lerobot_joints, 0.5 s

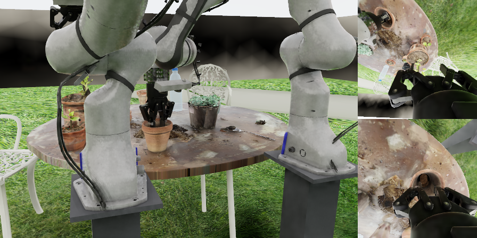R joints 88 14 -30 -138 13 150 25, 268 111 75, 1 0 -100, -38 93 -1, 38. L joints 4 -62 8 -161 3 125 5, 343 365 383, 44 -1 -90, -2 100 -2, 88. Camera -778 366 358, 93 -30 -23, -30 -95 0
{"right_j1.pos": 88.3, "right_j2.pos": 14.4, "right_j3.pos": -29.5, "right_j4.pos": -138.3, "right_j5.pos": 13.2, "right_j6.pos": 150.2, "right_j7.pos": 24.7, "right_grip.pos": 42, "left_j1.pos": 3.8, "left_j2.pos": -62.2, "left_j3.pos": 8.4, "left_j4.pos": -161.3, "left_j5.pos": 3.0, "left_j6.pos": 125.1, "left_j7.pos": 5.4, "left_grip.pos": 99}

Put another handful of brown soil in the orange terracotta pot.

{"right_j1.pos": 88.4, "right_j2.pos": 3.9, "right_j3.pos": -34.1, "right_j4.pos": -135.3, "right_j5.pos": 3.1, "right_j6.pos": 138.3, "right_j7.pos": 41.1, "right_grip.pos": 63, "left_j1.pos": 3.8, "left_j2.pos": -62.2, "left_j3.pos": 8.4, "left_j4.pos": -161.3, "left_j5.pos": 3.0, "left_j6.pos": 125.1, "left_j7.pos": 5.4, "left_grip.pos": 100}
